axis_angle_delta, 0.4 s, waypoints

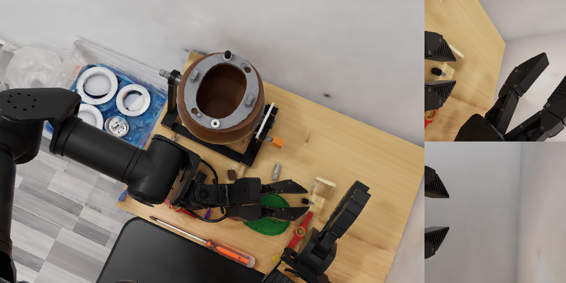R 383 -225 200, 86 -11 50, 47 -17 -86, 44. L 347 -157 53, 42 -81 -41, -89 -45 -2, 29. Camera 211 -4 884, 21 9 -97, 42 -91 0

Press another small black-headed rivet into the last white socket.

right gripper: 4.4
left position: 0.1 -0.1 -1.2; rotation: 0.11 0.81 0.57 1.1; gripper: 3.0
